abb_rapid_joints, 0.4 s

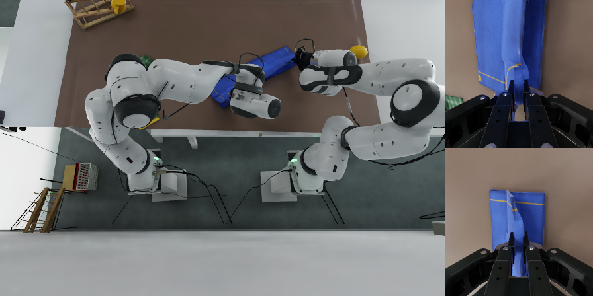R joints -108 25 104 -164 -1 188 53, 486 -341 62, 53 34 -78, -67 -39 -63, 12. L joints -48 17 -31 -117 46 105 -48, 281 -33 58, 48 41 -78, -61 -47 -63, 12. Camera -237 15 1139, 25 0 -97, 1 -100 0
T_ROB_R: MoveAbsJ [-108.2,25.2,104.3,-163.9,-0.6,188.4,52.6], vmax, fine, tool0;
T_ROB_R: g_MoveTo 12.1;
T_ROB_L: MoveAbsJ [-48.4,16.6,-30.8,-117.4,45.9,105.4,-47.5], vmax, fine, tool0;
T_ROB_L: g_MoveTo 12.0;

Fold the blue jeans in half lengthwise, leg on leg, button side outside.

T_ROB_R: MoveAbsJ [-107.8,25.5,103.9,-164.1,-0.5,188.6,52.2], vmax, fine, tool0;
T_ROB_R: g_MoveTo 0.0;
T_ROB_L: MoveAbsJ [-48.4,17.1,-31.0,-116.8,45.9,104.8,-47.6], vmax, fine, tool0;
T_ROB_L: g_MoveTo 0.5;
